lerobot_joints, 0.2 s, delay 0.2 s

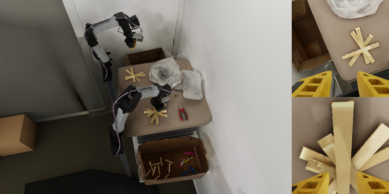R joints 27 114 80 -56 0 3, 326 -144 35, 1 1 -100, 40 -92 0, 32. L joints 9 75 85 -85 12 29, 248 314 245, 28 -17 -95, -38 -92 5, 32. Camera 107 -809 1262, 11 53 -84, 98 -21 0
{"right_j1.pos": 26.9, "right_j2.pos": 113.8, "right_j3.pos": 80.2, "right_j4.pos": -56.1, "right_j5.pos": 0.5, "right_j6.pos": 3.5, "right_grip.pos": 34, "left_j1.pos": 8.6, "left_j2.pos": 75.3, "left_j3.pos": 85.0, "left_j4.pos": -85.2, "left_j5.pos": 12.3, "left_j6.pos": 29.4, "left_grip.pos": 34}

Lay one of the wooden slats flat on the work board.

{"right_j1.pos": 27.0, "right_j2.pos": 114.3, "right_j3.pos": 77.2, "right_j4.pos": -54.1, "right_j5.pos": 0.6, "right_j6.pos": 3.5, "right_grip.pos": 34, "left_j1.pos": 2.6, "left_j2.pos": 76.0, "left_j3.pos": 77.4, "left_j4.pos": -84.3, "left_j5.pos": 13.2, "left_j6.pos": 44.5, "left_grip.pos": 33}
